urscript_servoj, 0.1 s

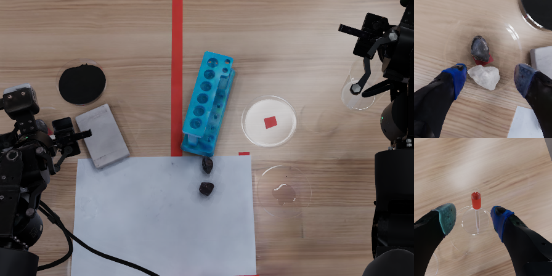R joints 35 29 -7 61 26 -14 -59, 429 -320 152, 53 -20 -82, -36 -93 0, 37. L joints -7 -17 7 72 -22 15 43, 332 235 28, 52 12 -85, 24 -97 1, 49. Camera 45 -27 899, 30 -1 -95, -3 -100 0
servoj([0.6166, 0.5032, -0.1239, 1.0623, 0.4477, -0.2504, -1.0382]) # right
rq_move(153) # right
servoj([-0.1224, -0.2902, 0.1256, 1.2623, -0.3911, 0.2602, 0.7544]) # left
rq_move(120) # left

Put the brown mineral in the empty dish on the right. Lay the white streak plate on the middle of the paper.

servoj([0.4793, 0.5575, -0.0899, 1.3588, 0.4505, -0.3508, -1.2020]) # right
rq_move(150) # right
servoj([-0.1028, -0.3262, 0.1205, 1.4179, -0.3813, 0.3092, 0.8841]) # left
